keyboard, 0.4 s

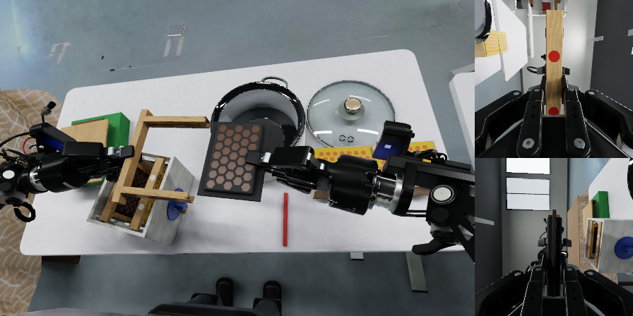R -42 390 166, -94 6 35, 7 100 0, 18. L -265 408 200, 99 -8 11, -8 -100 1, 21. Camera 726, -16 90 40, 98 18 0

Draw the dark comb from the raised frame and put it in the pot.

R> d18 f34 w38 k4 e3 l11 x18 L> x21
